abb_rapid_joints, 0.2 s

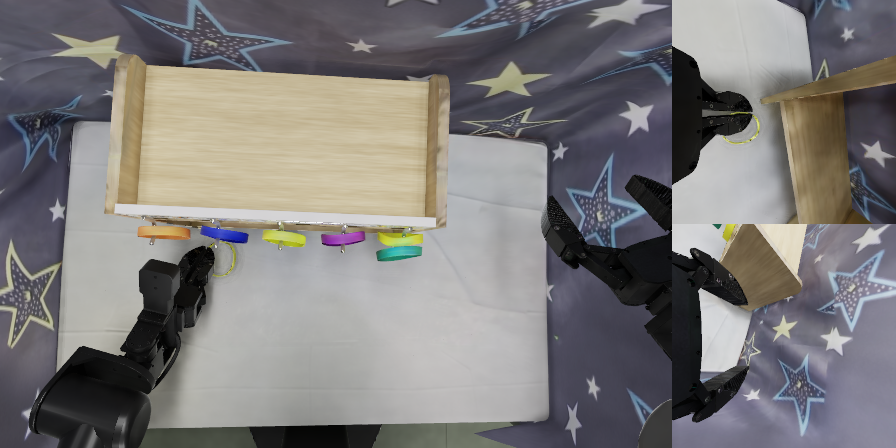R joints 22 -13 -31 -153 1 72 45, 374 -343 346, 79 20 -58, 25 -97 1, 105. L joints 34 21 -7 -116 14 34 3, 277 221 44, 61 -14 -78, -22 -97 0, 3. Camera 292 -1 852, 6 -4 -100, 0 -100 4
T_ROB_R: MoveAbsJ [22.2,-12.6,-31.5,-153.4,0.8,71.7,45.3], vmax, fine, tool0;
T_ROB_R: g_MoveTo 105.2;
T_ROB_L: MoveAbsJ [34.4,21.4,-7.5,-115.6,14.3,34.0,3.5], vmax, fine, tool0;
T_ROB_L: g_MoveTo 3.2;

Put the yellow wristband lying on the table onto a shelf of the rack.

T_ROB_L: MoveAbsJ [37.8,22.4,-4.9,-125.4,16.3,40.6,4.7], vmax, fine, tool0;
T_ROB_L: g_MoveTo 0.0;
